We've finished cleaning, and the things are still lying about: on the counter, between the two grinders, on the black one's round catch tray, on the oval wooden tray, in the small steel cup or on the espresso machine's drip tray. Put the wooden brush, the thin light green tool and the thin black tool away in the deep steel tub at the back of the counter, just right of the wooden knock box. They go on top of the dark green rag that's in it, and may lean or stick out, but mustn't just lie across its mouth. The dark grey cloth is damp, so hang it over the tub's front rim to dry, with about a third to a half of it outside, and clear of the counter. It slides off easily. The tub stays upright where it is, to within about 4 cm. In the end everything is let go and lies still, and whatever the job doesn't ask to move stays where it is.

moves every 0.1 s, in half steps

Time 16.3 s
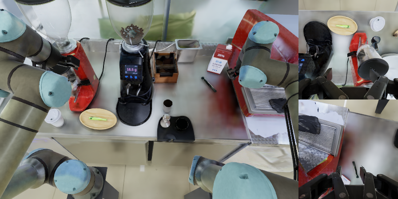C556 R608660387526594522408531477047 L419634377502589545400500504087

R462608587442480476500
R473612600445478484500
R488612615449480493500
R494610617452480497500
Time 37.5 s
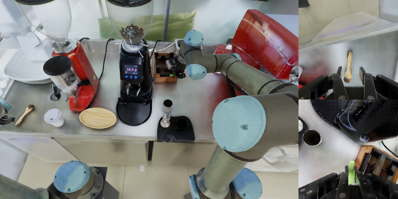C556 R542693423488596524462473589014 L315718363515587547405500530043

R566468638500530506490
R562468640500528504490
R558468642500524506490
R554466643500522506490
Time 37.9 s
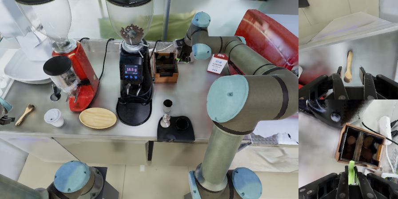C556 R553686448489596526479472594014 L315718363515587547405500530043

R554466645502518506490
R554466643502518504490
R552468643500518504490
R552468643500520504490
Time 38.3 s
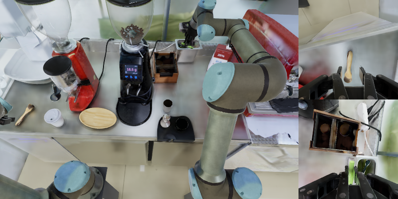C556 R562679475490595529490470595014 L315718363515587547405500530043

R547474631500518506490
R544480617502516506490
R532510588500510504490
R525534566500508502490
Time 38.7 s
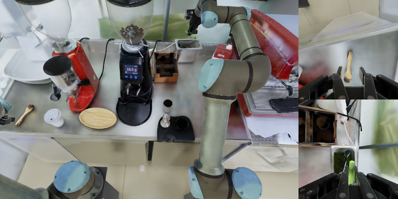C556 R570677494490594531500469595014 L315718363515587547405500530043

R512578533
R507602518
R502608502
R500594500
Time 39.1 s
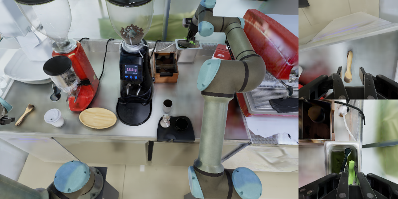C556 R571693498490594531501469595014 L315718363515587547405500530043

R500564500
R500548500
R500524500
R500516498
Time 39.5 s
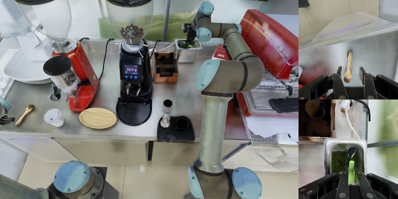C556 R571699498490594531501469595014 L315718363515587547405500530043

R500506500
R500506500
R500504500
R500506500
R500504500
hold
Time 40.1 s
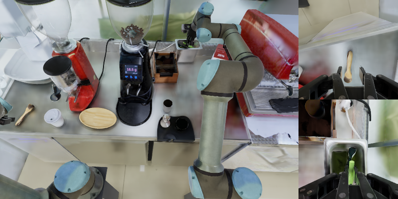C556 R571700498490595531501469595014 L315718363515587547405500530043

hold
hold
R500500500500500500518
R500500500500500500518
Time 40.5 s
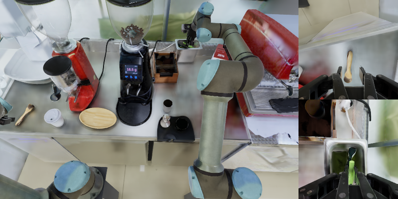C556 R571700498490595531501469595018 L315718363515587547405500530043

R500498500500500500518
R500498500500500500510
R500486498
R502476496
